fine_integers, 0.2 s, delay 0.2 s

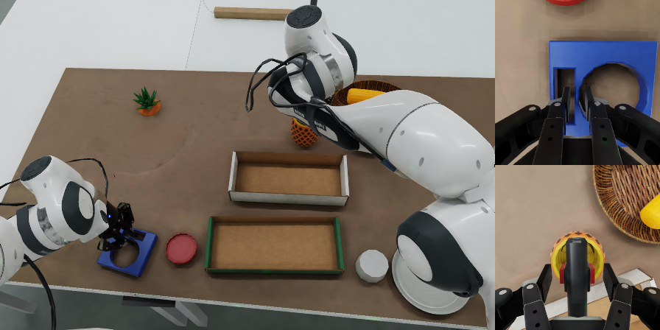R 682 -38 150, 18 -8 -98, -38 -92 0, 62. L 309 420 22, -5 -24 -97, -98 19 0, 20. Camera -4 16 949, 52 10 -85, 10 -99 -6
68166,-3838,15017,30249,-6003,3022,6229,30882,42047,2206,18672,-22735,2315,2024

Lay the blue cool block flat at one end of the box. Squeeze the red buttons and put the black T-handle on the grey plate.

68340,-3730,15129,30280,-6027,3131,502,30885,42048,2227,18669,-22742,2311,0
